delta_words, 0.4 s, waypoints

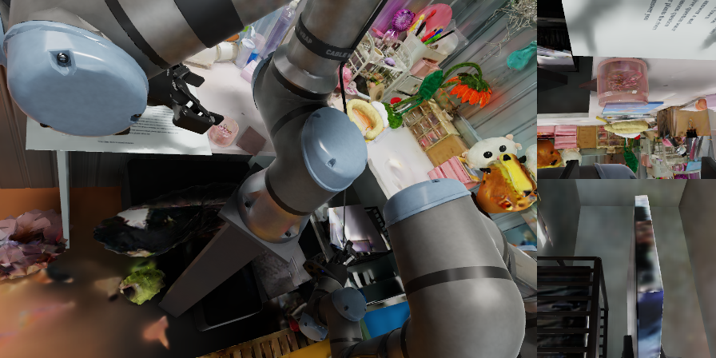R 658 676 398, 54 -2 84, -2 -100 -2, 16. L 67 350 428, 79 37 49, -51 -3 86, 88. Camera 833, 38 71 60, 88 -47 0

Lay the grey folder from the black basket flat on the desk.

R left 115 up 32 near 133 tipaway 0 close 15
